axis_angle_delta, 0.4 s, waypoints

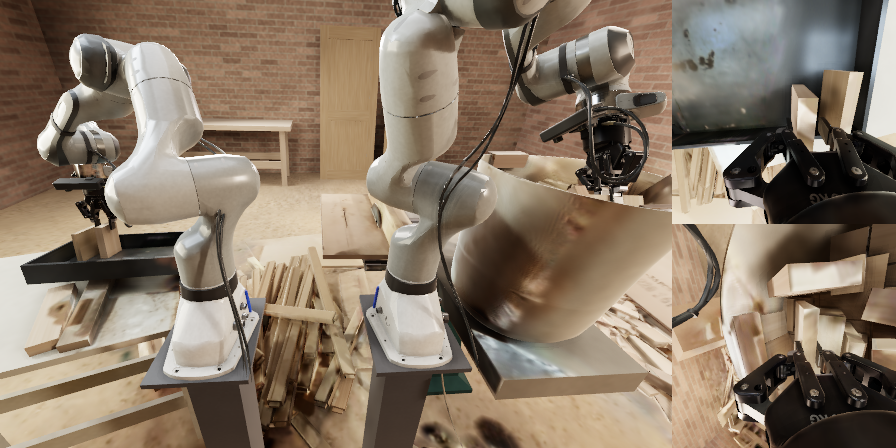R -33 -606 326, -54 4 -84, 84 -7 -54, 18. L 420 718 51, -19 -1 -98, -4 100 0, 40. Camera -531 2 533, 89 -8 -45, -8 -100 3

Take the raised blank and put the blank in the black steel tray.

right position: 2.2 0.0 7.6; rotation: 0.96 0.06 -0.28 0.4; gripper: 0.0
left position: 0.7 -1.0 5.5; rotation: -0.17 -0.34 -0.93 1.3; gripper: 4.1
